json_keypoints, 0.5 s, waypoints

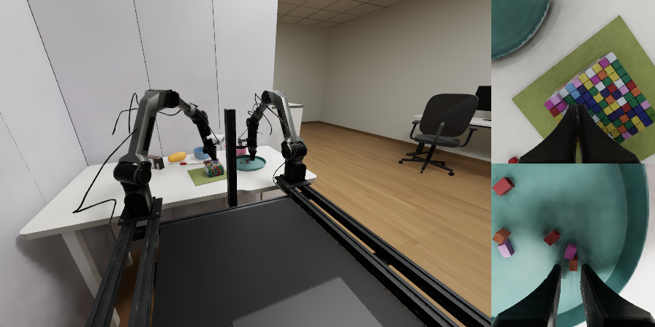R 385 -278 17, -3 -1 -100, 94 -34 -3, 18. L 300 -18 84, -9 -24 -97, -88 48 -4, 0. Camera -613 165 442, 85 -34 -39, -37 -93 0
{"right": {"points": [389.0, -277.5, 137.2, 367.6, -272.0, 17.7, 403.2, -284.7, 16.7]}, "left": {"points": [310.6, 11.2, 200.0, 291.4, -12.8, 83.6, 309.0, -22.4, 84.4]}}

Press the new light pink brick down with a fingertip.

{"right": {"points": [389.2, -277.6, 137.0, 374.7, -274.5, 17.4, 396.6, -282.3, 16.8]}, "left": {"points": [311.3, 14.2, 217.3, 291.2, -9.2, 100.9, 308.8, -18.7, 101.5]}}
